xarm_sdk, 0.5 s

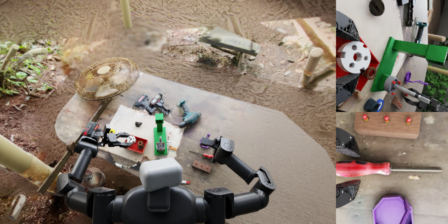R 388 -363 7, 2 4 -100, 95 -30 0, 47. L 496 215 59, 21 -88 -42, -92 -32 22, 63. Camera -123 -17 1357, 55 -2 -83, 0 -100 2
right.set_servo_cartesian([387.9, -363.1, 7.1, 179.7, -2.5, 72.7])
right.set_gripper_position(428)
left.set_servo_cartesian([495.5, 214.5, 59.3, 152.8, -61.5, -46.3])
left.set_gripper_position(577)

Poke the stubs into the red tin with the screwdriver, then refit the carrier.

right.set_servo_cartesian([385.9, -363.0, 26.9, 179.9, -2.4, 72.7])
right.set_gripper_position(508)
left.set_servo_cartesian([495.5, 214.6, 59.2, 152.8, -61.5, -46.3])
left.set_gripper_position(202)
